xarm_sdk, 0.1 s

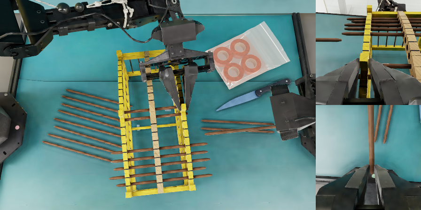R -17 -282 177, 3 6 -100, 99 11 3, 5. L 21 -43 190, -94 -15 -31, -15 99 -2, 9. Camera -135 6 694, 29 1 -96, 0 -100 -1
right.set_servo_cartesian([-16.6, -282.5, 177.2, 178.1, -3.0, 96.3])
right.set_gripper_position(67)
left.set_servo_cartesian([20.6, -43.5, 190.2, -176.8, -72.0, -174.3])
left.set_gripper_position(122)

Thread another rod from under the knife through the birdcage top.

right.set_servo_cartesian([-18.6, -278.9, 177.4, 178.0, -3.2, 96.2])
right.set_gripper_position(0)
left.set_servo_cartesian([20.7, -44.3, 178.9, -178.5, -70.8, -172.6])
left.set_gripper_position(0)
